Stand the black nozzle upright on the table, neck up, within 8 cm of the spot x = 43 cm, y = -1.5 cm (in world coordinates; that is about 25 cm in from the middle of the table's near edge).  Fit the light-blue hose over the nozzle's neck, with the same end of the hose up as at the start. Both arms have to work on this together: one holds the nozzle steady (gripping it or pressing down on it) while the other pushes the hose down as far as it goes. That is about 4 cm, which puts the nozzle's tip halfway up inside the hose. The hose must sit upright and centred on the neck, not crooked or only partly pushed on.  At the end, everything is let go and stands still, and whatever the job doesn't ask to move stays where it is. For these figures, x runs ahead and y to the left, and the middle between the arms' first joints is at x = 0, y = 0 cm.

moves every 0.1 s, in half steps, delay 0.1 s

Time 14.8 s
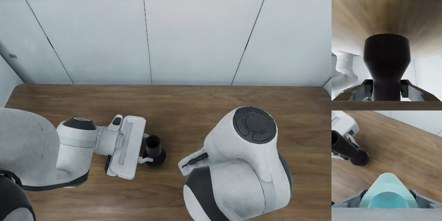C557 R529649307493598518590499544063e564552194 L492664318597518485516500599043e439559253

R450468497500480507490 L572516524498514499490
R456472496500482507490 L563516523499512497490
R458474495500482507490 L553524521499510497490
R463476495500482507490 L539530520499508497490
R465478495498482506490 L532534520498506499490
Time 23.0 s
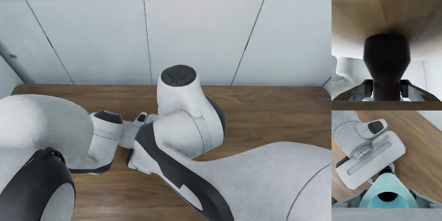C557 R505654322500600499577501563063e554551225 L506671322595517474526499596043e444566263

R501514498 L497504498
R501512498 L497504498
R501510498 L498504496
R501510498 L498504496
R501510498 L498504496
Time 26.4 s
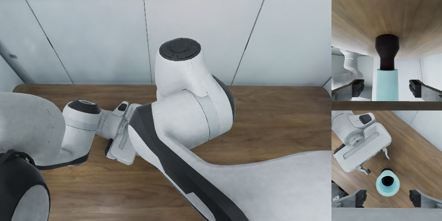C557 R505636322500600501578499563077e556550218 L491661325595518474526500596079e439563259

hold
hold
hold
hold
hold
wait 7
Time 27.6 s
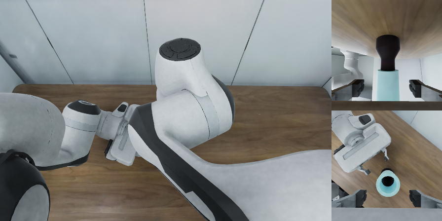C557 R505636322500600500578500563077e556550218 L491661325595518474526500596079e439563259

hold
hold
hold
hold
hold
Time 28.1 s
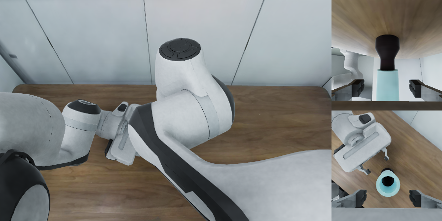C557 R505636322500600500578500563077e556550218 L491661325595518474526500596079e439563259

hold
hold
hold
hold
hold
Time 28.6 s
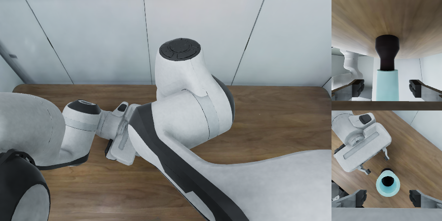C557 R505636322500600500578500563077e556550218 L491661325595518474526500597079e439563259

done
